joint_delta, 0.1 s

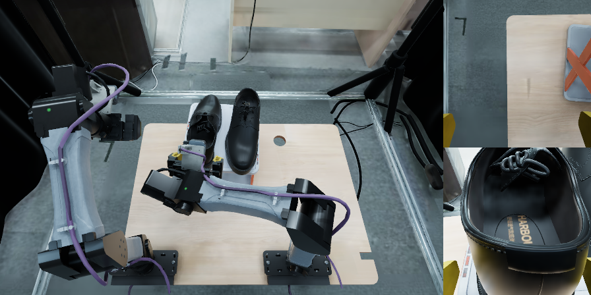R joints 71 99 77 -47 64 65, 256 65 218, 90 -14 -41, -14 -99 3, 93. L joints 14 78 98 -83 7 12, 281 278 321, 48 0 -88, 0 -100 1, 93. Camera -110 5 892, 51 -1 -86, 0 -100 1

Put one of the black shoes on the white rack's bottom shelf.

R488482485528486485500
